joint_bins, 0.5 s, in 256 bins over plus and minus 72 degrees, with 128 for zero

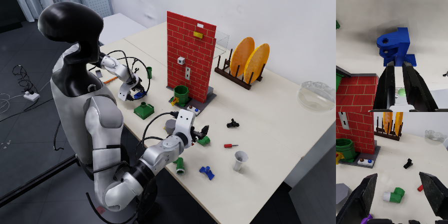R joints 24 -44 -20 -39 39 22 8, 270 -222 121, 94 23 -25, 27 -95 15, 61. L joints -57 65 -69 -26 56 -7 -69, 278 147 23, 49 9 -87, -18 98 0, 10. Camera -118 -534 683, 44 54 -72, 77 -64 0

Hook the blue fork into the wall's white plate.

128 128 128 128 128 128 128 181 123 133 132 121 121 126 123 0
